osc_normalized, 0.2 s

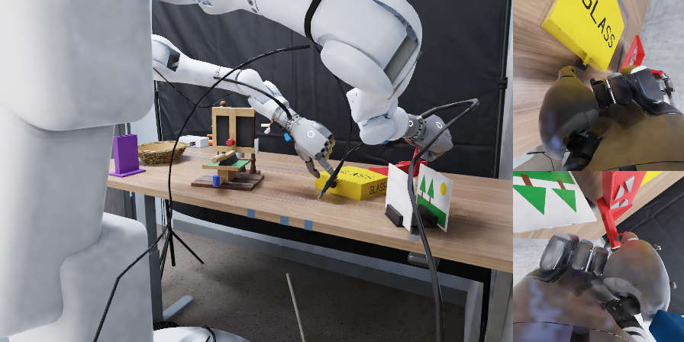R 529 -493 173, 77 29 -57, -30 95 7, 17, tips -44 -153 233, -41 -177 233, -20 -146 137, 1 -147 132, 19 -153 122. L 489 -253 69, 53 -27 -81, -34 -93 9, 46, tips -39 142 235, -37 197 235, -8 146 136, 12 148 131, 31 154 121. Camera -554 -615 336, 85 48 -23, 50 -87 1

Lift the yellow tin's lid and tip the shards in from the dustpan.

[-0.007, -0.037, -0.005, -0.003, 0.014, -0.011, 1.00, 0.000, 0.000, 0.000, 0.000, 0.000, 0.000, 0.000, 0.000, 0.000, 0.000, 0.000, 0.000, 0.000, 0.000, 0.000, -0.003, 0.000, -0.001, 0.000, 0.000, 0.000, -0.02, 0.000, 0.000, 0.000, 0.000, 0.000, 0.000, 0.000, 0.000, 0.000, 0.000, 0.000, 0.000, 0.000, 0.000, 0.000]
